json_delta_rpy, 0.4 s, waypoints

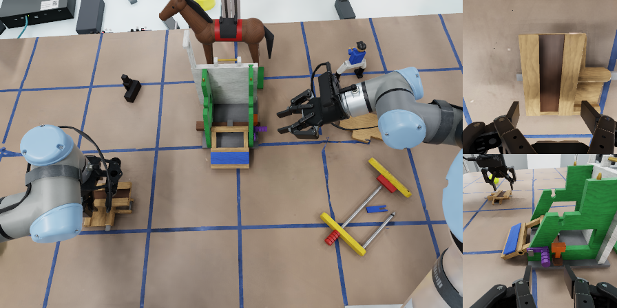R 574 -127 85, 2 86 -51, 100 -3 -3, 45. L 405 375 43, 0 17 -98, -100 1 0, 80. Camera 175 -20 791, 40 4 -91, -2 -100 -5

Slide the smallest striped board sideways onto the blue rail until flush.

{"right": {"position": {"x": -0.1, "y": 0.1, "z": -0.1}, "rotation": {"roll": 0.0, "pitch": 0.1, "yaw": 0.0}, "grip": 0.52}, "left": {"position": {"x": 0.1, "y": 1.8, "z": -12.6}, "rotation": {"roll": -0.1, "pitch": 0.0, "yaw": -0.1}}}
